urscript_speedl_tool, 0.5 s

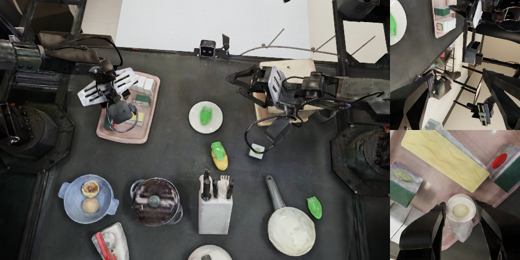R -208 720 301, 3 100 -1, -86 2 -50, 35. L 104 550 271, -82 49 29, -51 -86 1, 62. Camera 748, 2 96 29, 100 -2 0

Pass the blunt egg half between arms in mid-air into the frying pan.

speedl(in_tool([0.005, -0.001, -0.063, 0.01, 0.01, -0.01]), a=5) # right
rq_move(208) # right
speedl(in_tool([0.073, 0.006, 0.021, -0.66, 0.15, 0.20]), a=5) # left
rq_move(38) # left
